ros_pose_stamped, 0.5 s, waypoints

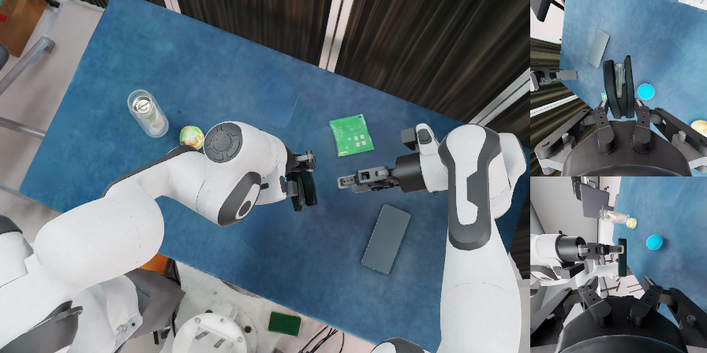R 487 -86 258, -57 70 -42, 26 -32 -91, 85. L 468 26 219, 26 -31 -91, -58 71 -40, 49. Camera 218 -64 1473, 16 11 -98, 53 -85 -1
right_pose: {position: {x: 0.4873, y: -0.0860, z: 0.2578}, orientation: {x: -0.794, y: -0.282, z: 0.180, w: 0.508}}
right_gripper: {position: 0.0849}
left_pose: {position: {x: 0.4681, y: 0.0265, z: 0.2186}, orientation: {x: -0.329, y: 0.922, z: -0.194, w: 0.071}}
left_gripper: {position: 0.0486}

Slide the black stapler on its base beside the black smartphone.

right_pose: {position: {x: 0.4874, y: -0.0860, z: 0.2577}, orientation: {x: -0.793, y: -0.282, z: 0.180, w: 0.509}}
right_gripper: {position: 0.0848}
left_pose: {position: {x: 0.4709, y: 0.0207, z: 0.2281}, orientation: {x: -0.327, y: 0.920, z: -0.202, w: 0.073}}
left_gripper: {position: 0.0087}
